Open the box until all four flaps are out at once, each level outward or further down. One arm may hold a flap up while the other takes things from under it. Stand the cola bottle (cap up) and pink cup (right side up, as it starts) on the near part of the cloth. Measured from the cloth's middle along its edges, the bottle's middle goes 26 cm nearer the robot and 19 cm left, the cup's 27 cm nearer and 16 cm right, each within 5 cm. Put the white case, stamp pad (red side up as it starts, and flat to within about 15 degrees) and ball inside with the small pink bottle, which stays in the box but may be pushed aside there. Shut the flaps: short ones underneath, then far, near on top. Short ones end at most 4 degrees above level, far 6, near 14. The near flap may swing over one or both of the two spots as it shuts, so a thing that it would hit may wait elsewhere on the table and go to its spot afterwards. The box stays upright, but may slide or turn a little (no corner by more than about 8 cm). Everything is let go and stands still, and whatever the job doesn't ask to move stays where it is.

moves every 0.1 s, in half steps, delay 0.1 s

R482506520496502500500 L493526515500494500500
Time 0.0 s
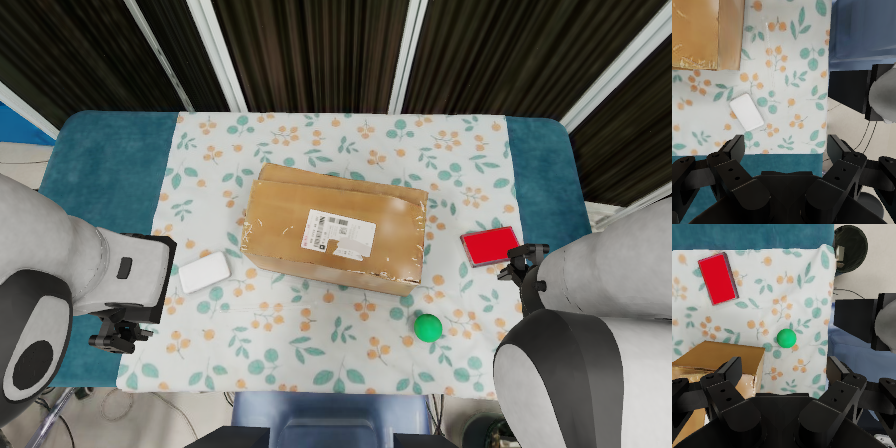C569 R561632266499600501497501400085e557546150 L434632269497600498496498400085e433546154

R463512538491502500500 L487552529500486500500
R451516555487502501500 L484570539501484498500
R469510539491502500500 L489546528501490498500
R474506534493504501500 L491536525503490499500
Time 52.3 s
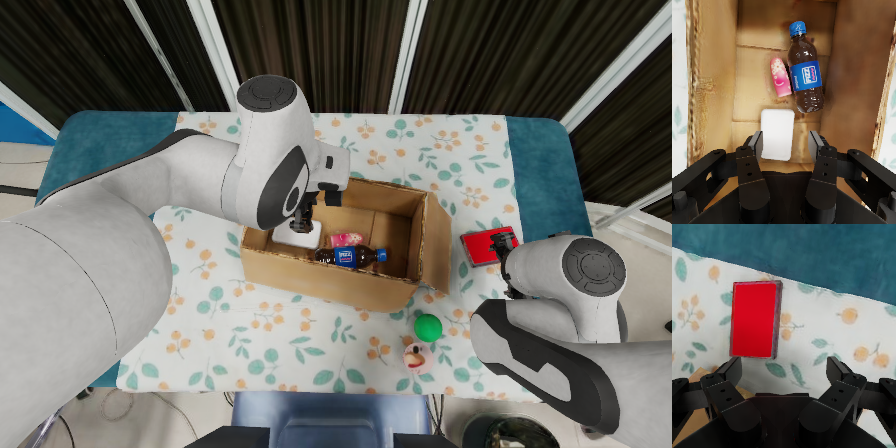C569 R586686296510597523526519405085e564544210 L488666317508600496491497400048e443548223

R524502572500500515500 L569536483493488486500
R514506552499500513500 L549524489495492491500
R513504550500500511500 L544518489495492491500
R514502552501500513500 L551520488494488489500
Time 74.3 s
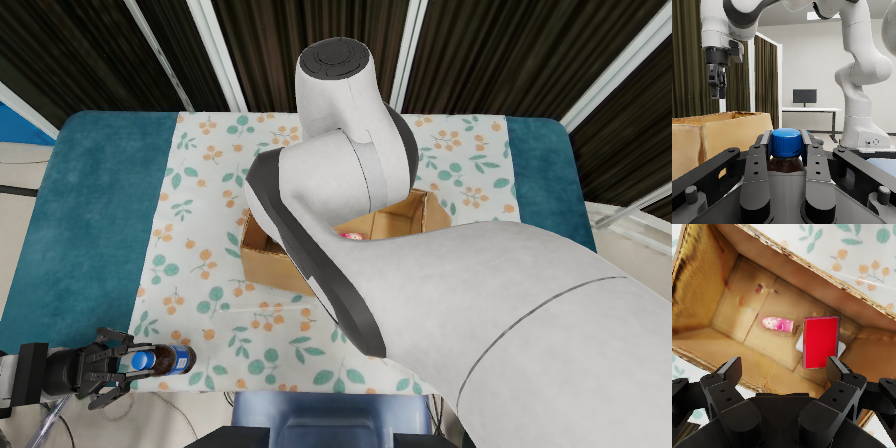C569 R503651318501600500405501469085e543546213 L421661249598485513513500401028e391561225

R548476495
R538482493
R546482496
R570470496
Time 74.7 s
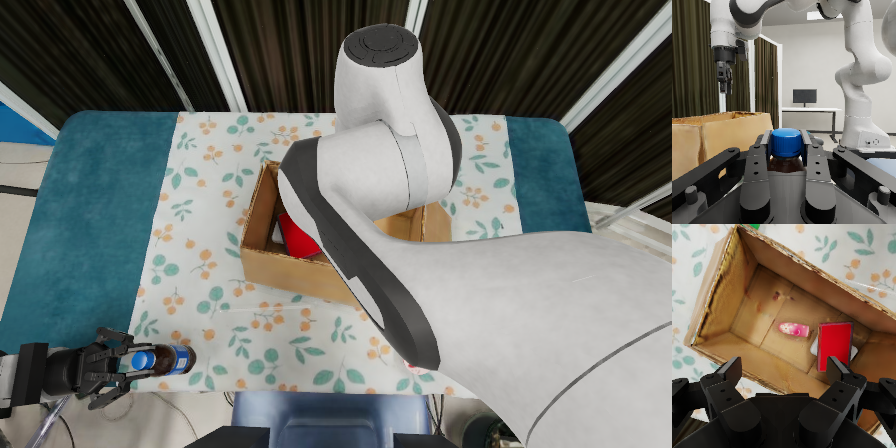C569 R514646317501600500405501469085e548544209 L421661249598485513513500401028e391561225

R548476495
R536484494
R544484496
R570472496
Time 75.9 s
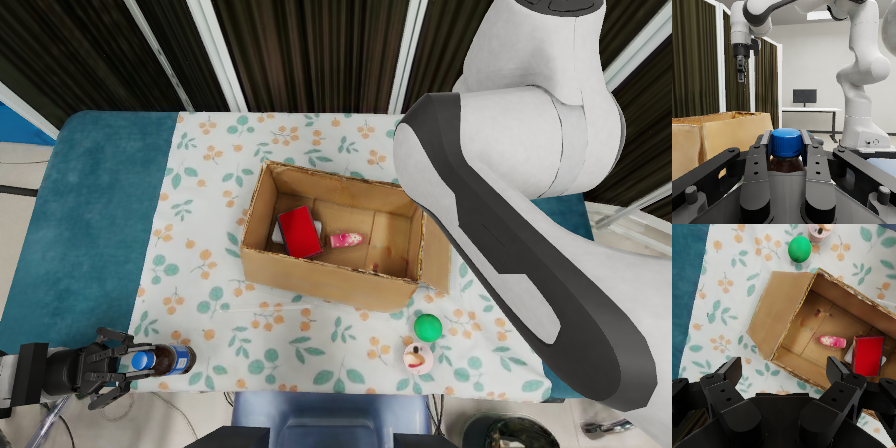C569 R546632315501600500405500469085e557541199 L421661249598484513513500401028e391561225

R548476495
R537480497
R545480498
R569470498
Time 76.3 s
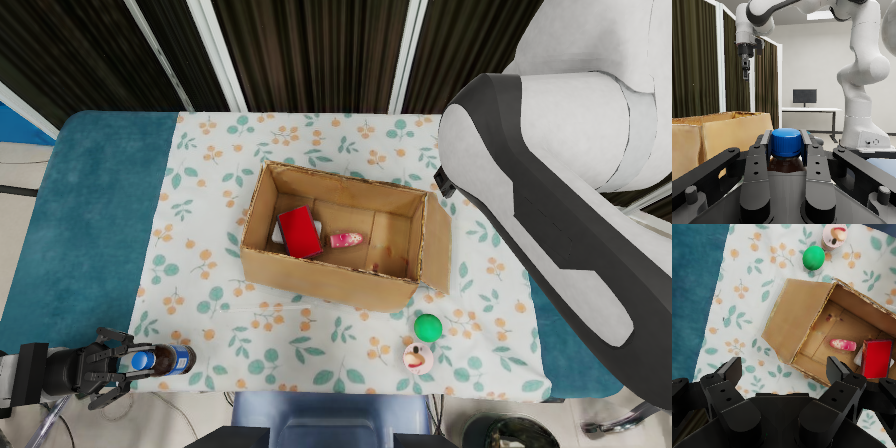C569 R557628314501600500405500469085e560540197 L421661249598484513513500401028e391561225

R546476496
R537480497
R545480498
R572470497
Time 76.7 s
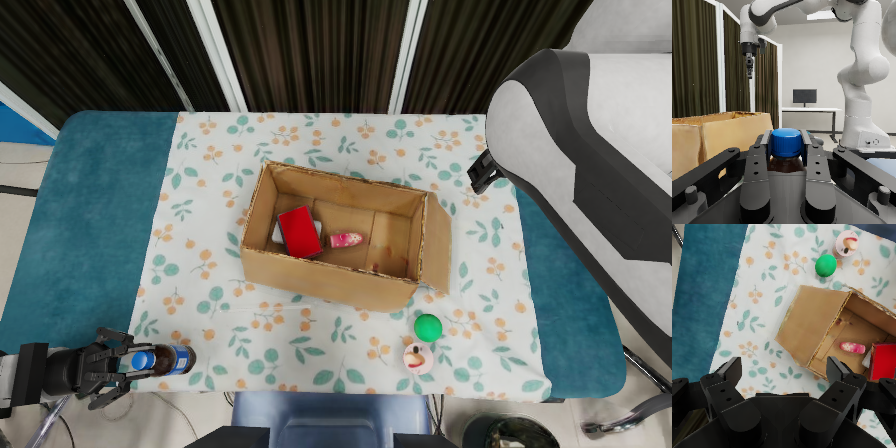C569 R567623314501600500405500469085e561540195 L421661249598485513513500401028e391561225

R547478497
R537482497
R545480498
R570468496
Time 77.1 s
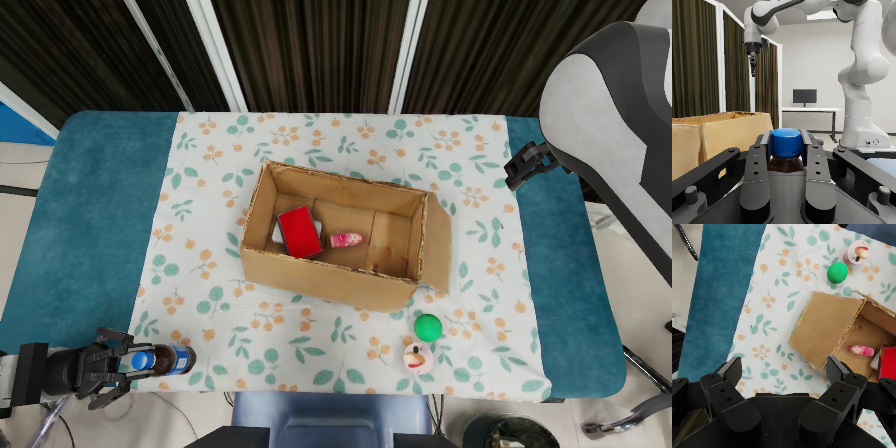C569 R578618313501600500405500469085e563540194 L421661249598485513513500401028e391561225

R545478498
R535482500
R546480501
R567470497
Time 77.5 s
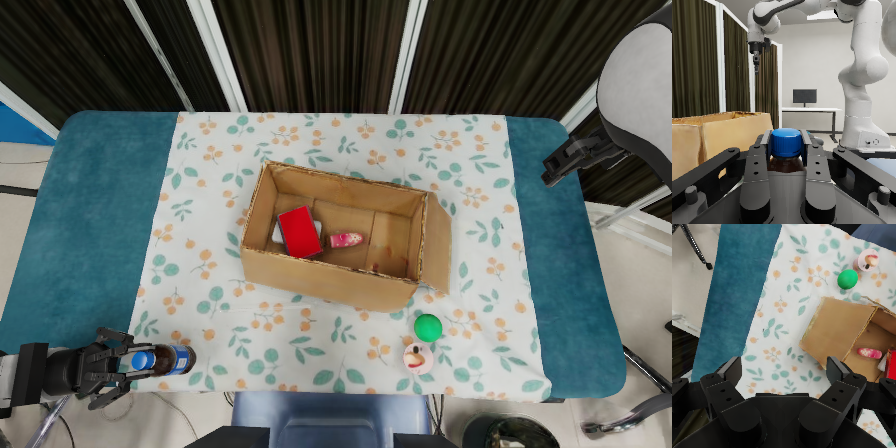C569 R589614312501600500405501469085e564540195 L421661249598485513513500401028e391561225

R546478496
R525488503
R524490504
R534486502
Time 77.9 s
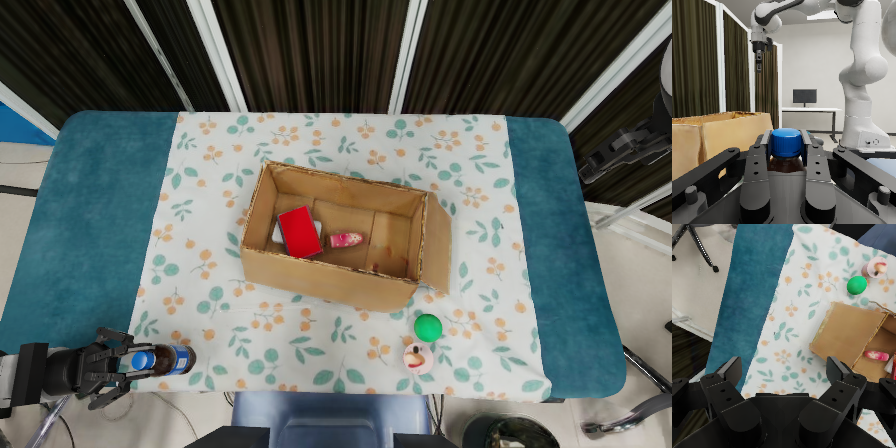C569 R598610311501600500405501469085e565540196 L421661249598485513513500401028e391561225

R527486499
R517492501
R512494503
R512494503
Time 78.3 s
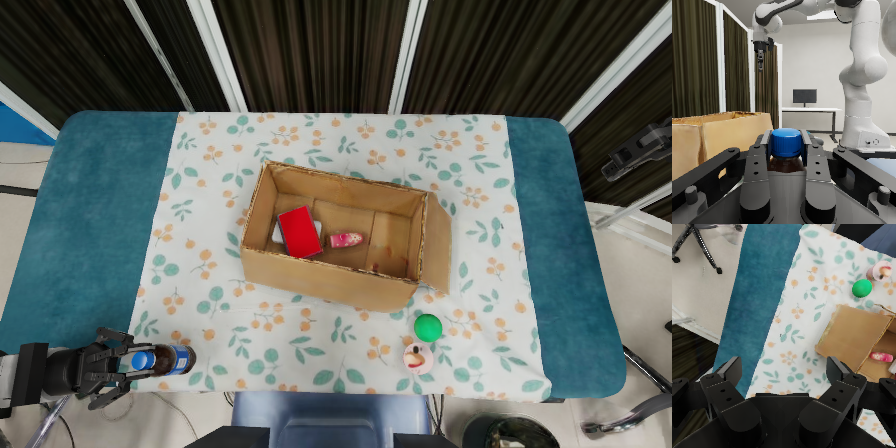C569 R602608311501600500405501469085e565540197 L421661249598485513513500401028e391561225

R513492501
R514494502
R513494501
R507496503
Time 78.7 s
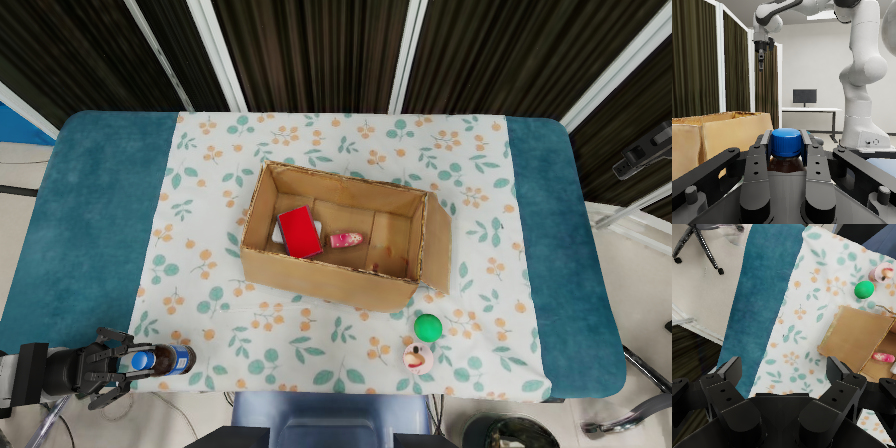C569 R605607311501600500405501469085e565541197 L421661249598485513513500401028e391561225

hold
hold
hold
hold
hold
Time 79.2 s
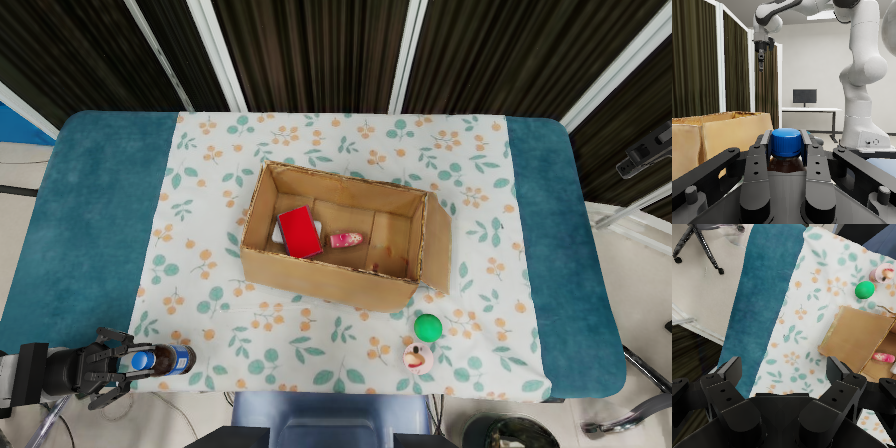C569 R605606311500600500405500469085e565541198 L421661249598485513513500401028e391561225

hold
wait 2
R483522488500502500495 L500512500501500503490
R466544474500506500495 L502524501499500506490
R457556465503506499500 L502530501499500506490
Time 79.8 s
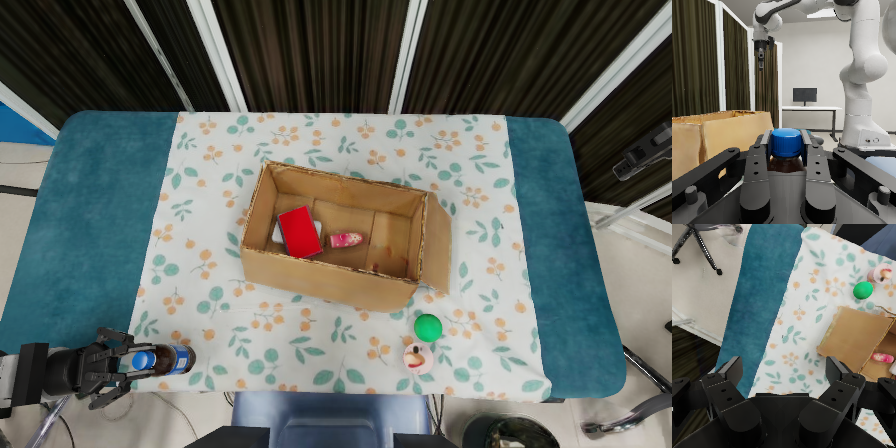C569 R602611309500600498404499471080e565540196 L421663250598487513513500401028e391561225

R476532476 L502518501
R479528478503504499500 L502516501499500502490
R471538476500506500500 L499518502
R456556467500506500500 L499524502500500504490
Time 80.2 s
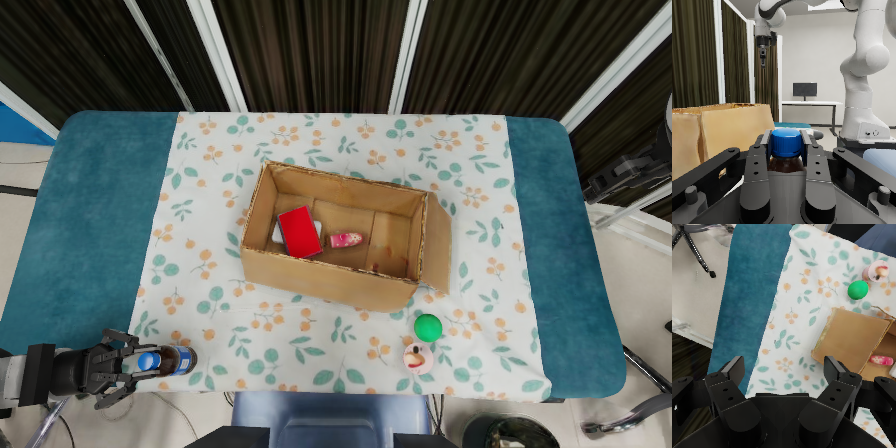C569 R596618304499600499404499474080e566540189 L421667249599490513513499401028e390562226

R472534479 L501516503
R479530479501504498500 L501510503
R472536474501506498500 L501506503
R457556465501506498500 L499510502
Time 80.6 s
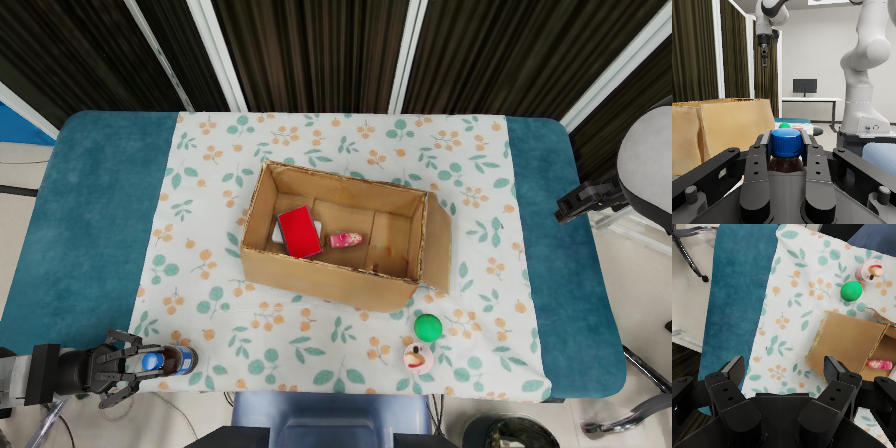C569 R590627299499600498403499477080e566539184 L421669249599491513513500401028e390563227

R472534479 L499508502
R479528479503504499500 L499504502
R471536476503506499500
R457556465501506498500
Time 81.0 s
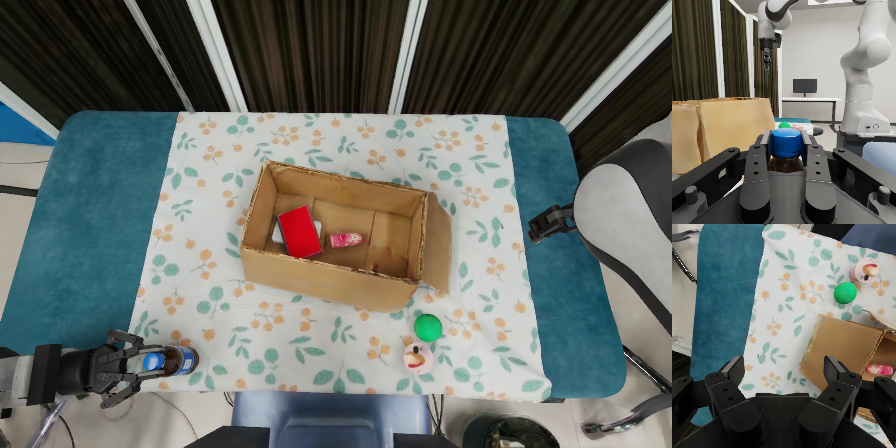C569 R584634294499600499402499481080e567539180 L421670249599491513513500401028e389564227

R472536479
R478528481503504499500 L499502502500500500532
R471534476502506501500 L499502502500500500532
R456556462500506500500 L499500502500500500531
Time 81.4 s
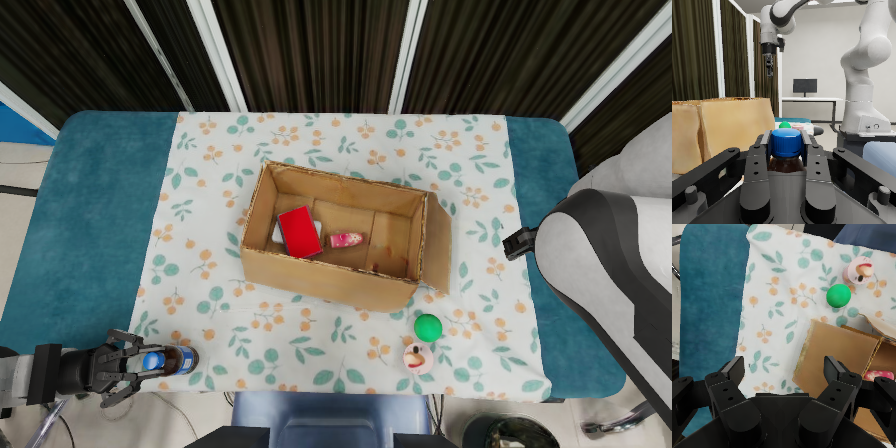C569 R578643289500600499401499484080e567540177 L421670250599490513513500401037e389564227

R472536479 L500504500500500500523
R477528483503504499500 L500504500500500500513
R471534476503506499500
R456554462503506499500
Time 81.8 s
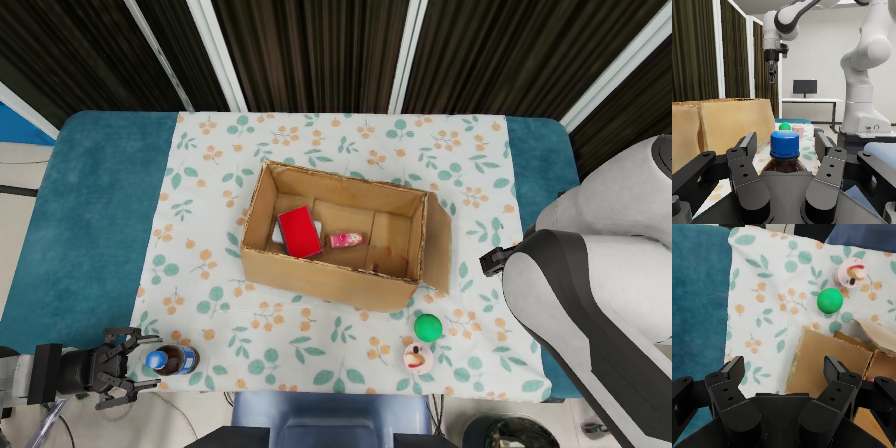C569 R571651284500600499401499488080e566540175 L421670250599490513513500401059e389565228

R471536478
R475528482502504501500
R471534476500506500500
R457554465500506500500
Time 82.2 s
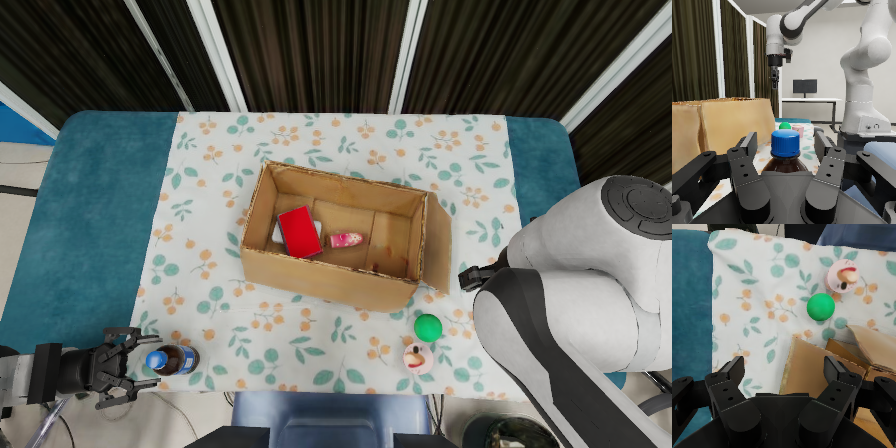C569 R565659279500600499400500492080e566540174 L421670250599490513513500401059e389565228

R470536480
R475530482503504499500 L486496498
R471538478500506500500 L471490496
R457558465500506500500 L461486493
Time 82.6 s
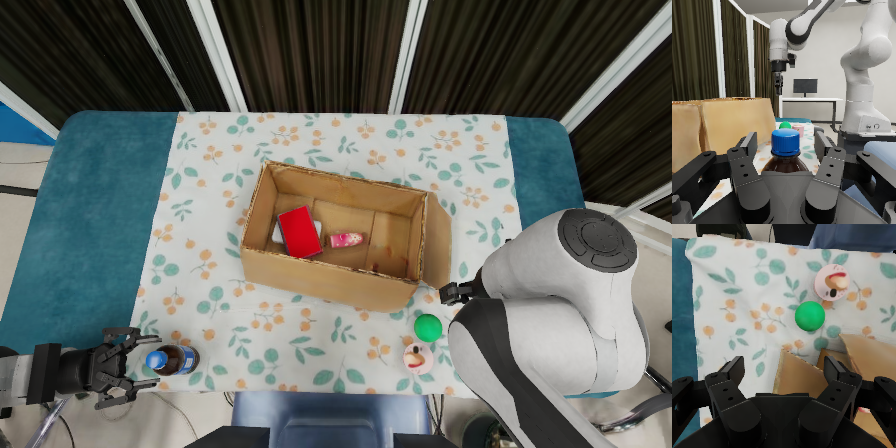C569 R559667273500600499400500495080e565540175 L419670249599491513513500401059e389565227

R472536481 L476490496
R474530484503502499500 L478496505499504502525
R468536479502504501500 L474500514500508504525
R454556466502506501500 L462498520499508506522
